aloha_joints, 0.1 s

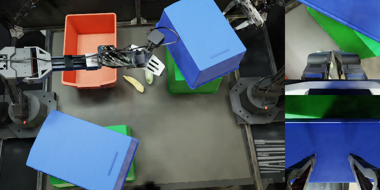R joints -100 6 28 57 105 -132, 258 -335 217, -36 89 -28, -93 -37 0, 62. L joints 8 18 0 24 45 -52, 147 -53 150, 34 -43 -84, -67 -74 10, 0. Camera -285 9 1061, 31 -1 -95, -6 -100 -1
[0.144, 0.321, -0.004, 0.417, 0.790, -0.900, 0.00, -1.749, 0.108, 0.488, 0.997, 1.824, -2.302, 0.95]

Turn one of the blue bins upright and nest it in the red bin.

[0.163, 0.248, 0.058, 0.427, 0.639, -0.745, 0.00, -1.749, 0.108, 0.488, 0.997, 1.824, -2.302, 0.97]
